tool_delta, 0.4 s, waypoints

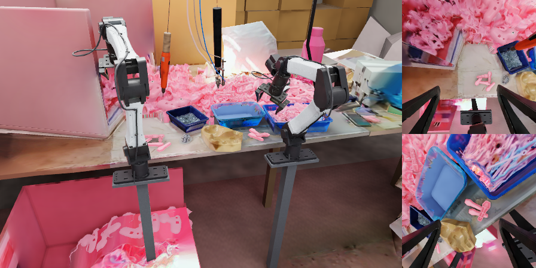R 303 572 1247, -16 91 38, 76 36 -55, 98. L -325 410 1181, -9 87 48, 98 0 20, 98. Camera 727, 0 50 87, 100 0 0

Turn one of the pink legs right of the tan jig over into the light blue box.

R450521546500498539500
